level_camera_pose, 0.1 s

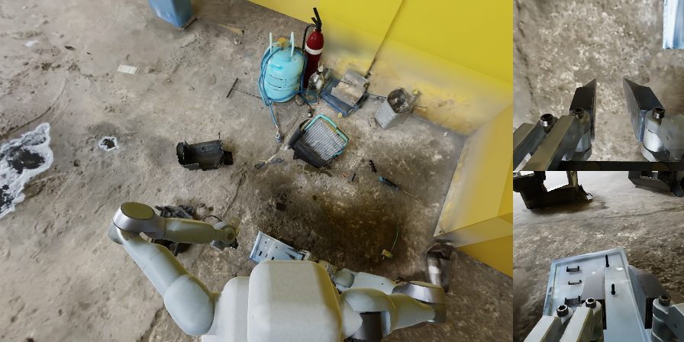R 141 1404 185, -81 34 48, 52 1 86, 22. L -140 1375 207, -1 100 0, 89 1 -45, 23. Camera 1548, -1 92 40, 100 1 0
R535851296419534548552501586022 L465844302499600500589501455023

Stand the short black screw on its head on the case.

done
